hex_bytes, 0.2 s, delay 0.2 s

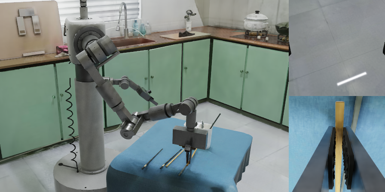R 223 882 1468, 0 100 2, -93 0 37, 6. L 77 948 2474, 71 66 24, 29 4 -96, 94. Base. Camera 930, 0 34 94, 100 0 0

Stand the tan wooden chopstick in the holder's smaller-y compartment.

85E81968E8109AF76CFFF800800800800800800008800800800
